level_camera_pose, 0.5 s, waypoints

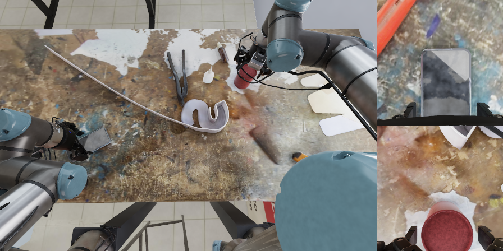R 254 597 387, 0 100 0, -88 0 48, 88. L -410 658 92, 0 100 0, -49 0 87, 88. Camera 682, 1 97 25, 100 -1 0
R563649347500600500412500548088 L397664273500600500451500587088

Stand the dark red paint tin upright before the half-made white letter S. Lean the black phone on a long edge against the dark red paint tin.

R563654346500600500412500548088 L397669273500600500451499587088
